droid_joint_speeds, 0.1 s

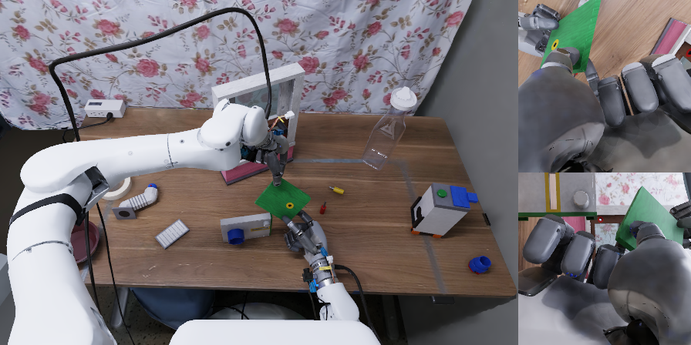R joints -80 -22 -22 -99 33 28 3, 440 -65 158, 37 83 43, -86 13 50, 6, tips -32 -159 228, -31 -172 229, -13 -144 135, 8 -147 132, 29 -154 129. L joints -30 34 85 -116 0 55 -53, 485 -40 252, -40 5 -91, 91 -9 -41, 8, tips -54 156 221, -55 171 221, -25 147 126, -5 153 128, 13 161 121. Camera -9 17 968, 59 -1 -81, 1 -100 2

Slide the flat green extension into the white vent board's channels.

[0.00, -0.01, 0.00, 0.00, 0.01, 0.00, 0.01, 1.00, 0.000, 0.000, 0.000, 0.000, 0.000, 0.000, 0.000, 0.000, 0.000, 0.000, 0.000, 0.000, 0.000, 0.000, 0.000, 0.00, -0.01, 0.00, 0.01, 0.00, 0.01, 0.00, 1.00, 0.000, 0.000, 0.000, 0.000, 0.000, 0.000, 0.000, 0.000, 0.000, 0.000, 0.000, 0.000, 0.000, 0.000, 0.000]
